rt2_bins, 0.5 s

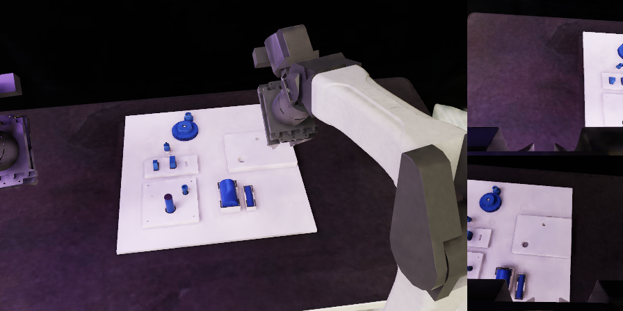R 396 -208 162, 59 -2 -81, -2 -100 1, 30. L 378 227 192, 64 0 -77, 0 -100 0, 25. Camera -128 -10 731, 67 -14 -73, -21 -98 -1

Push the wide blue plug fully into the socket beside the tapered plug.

0 123 119 131 128 131 128 152 128 128 128 128 128 128 169
